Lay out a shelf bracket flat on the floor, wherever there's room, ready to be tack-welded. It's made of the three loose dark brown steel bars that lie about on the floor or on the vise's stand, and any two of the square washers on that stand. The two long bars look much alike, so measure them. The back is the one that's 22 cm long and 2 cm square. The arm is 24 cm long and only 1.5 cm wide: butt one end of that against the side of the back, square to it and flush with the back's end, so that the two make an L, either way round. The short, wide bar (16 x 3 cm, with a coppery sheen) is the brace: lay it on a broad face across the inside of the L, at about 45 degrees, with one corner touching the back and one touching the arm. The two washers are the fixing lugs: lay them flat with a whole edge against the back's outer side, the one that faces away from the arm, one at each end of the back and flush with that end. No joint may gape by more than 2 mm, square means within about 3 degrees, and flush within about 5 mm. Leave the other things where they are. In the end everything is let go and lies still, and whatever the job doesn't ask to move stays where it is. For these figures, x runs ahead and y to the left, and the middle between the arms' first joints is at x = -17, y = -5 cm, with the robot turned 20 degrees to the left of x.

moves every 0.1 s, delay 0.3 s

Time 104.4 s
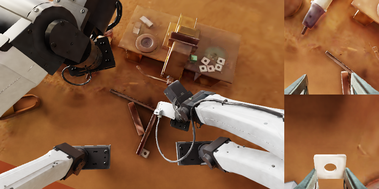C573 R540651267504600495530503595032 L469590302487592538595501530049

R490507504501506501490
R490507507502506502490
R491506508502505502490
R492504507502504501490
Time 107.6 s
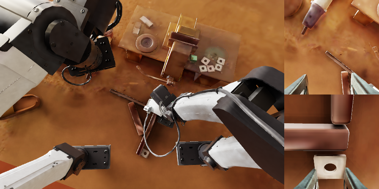C573 R529663272499600502538498593032 L469590302487592538595501530049

R498505498
R499505498
R499504499
R500504498
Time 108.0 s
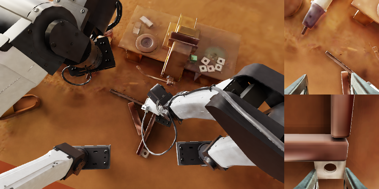C573 R527663273499600502538499593032 L469590302487592538595501530049

R501504499
R501505499
R501505499
R501504499
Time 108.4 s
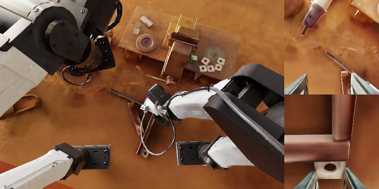C573 R526663273499600502538499592032 L469590302487592538595501530049

R501504499
R501503499
R501503499
R501502499
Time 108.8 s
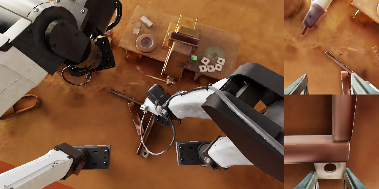C573 R526664273500600501538499592032 L469590302487592538595501530049

hold
hold
hold
R501500499499500500519
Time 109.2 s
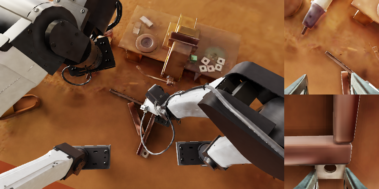C573 R526665273501600501539499592032 L469590302487592538595501530049

R501500499499500500519
R501500499499500500516
hold
hold
hold
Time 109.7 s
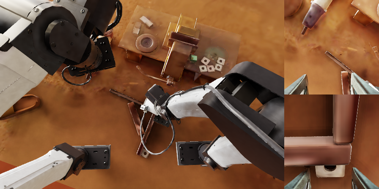C573 R526665273500600501539499592049 L469590302487592538595501530049

R498493503501500501500
R495487506503500503500
R492476509505501505500
R491467511506501506500
R493458511508501510500
R494452511509502513500
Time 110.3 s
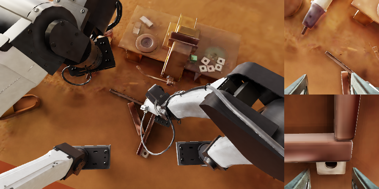C573 R527663273501600501539499592049 L469590302487592538595501530049

R493448510510501517500
R493449505509500519500
R487455501507497519500
R482460498505495519500
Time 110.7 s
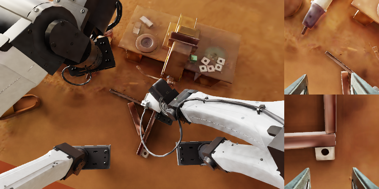C573 R525651275493599507540496591049 L469590302487592538595501530049

R479465497502495517500
R477464499501496517500
R481472501501497513500
R487481502501498509500
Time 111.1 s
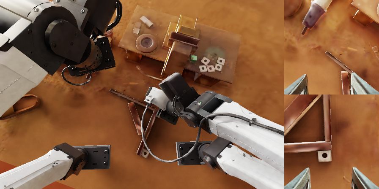C573 R522635277475595517542495591049 L469590302487592538595501530049

R493490501500499505500
R495492501501500504500
R496492502501500503500
R496492502501500503500
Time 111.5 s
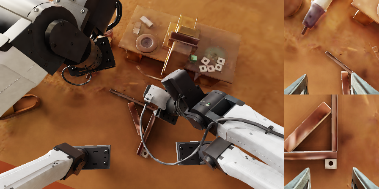C573 R517629277463592516539500592049 L469590302487592538595501530049

R497492503501500503500
R498495502
R499498501
hold
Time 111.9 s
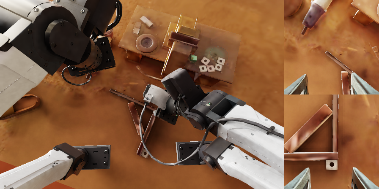C573 R516627277462591516539501592049 L469590302487592538595501530049

hold
hold
hold
hold
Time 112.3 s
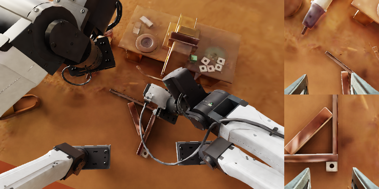C573 R516627277460590516539501592049 L469590302487592538595501530049

hold
hold
hold
hold
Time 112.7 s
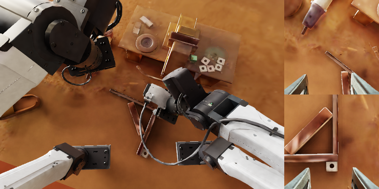C573 R516627277460590516539501592049 L469590302487592538595501530049

hold
hold
hold
hold
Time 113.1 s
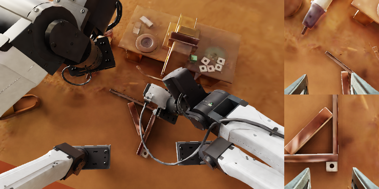C573 R516627277460590516539501592049 L469590302487592538595501530049

done
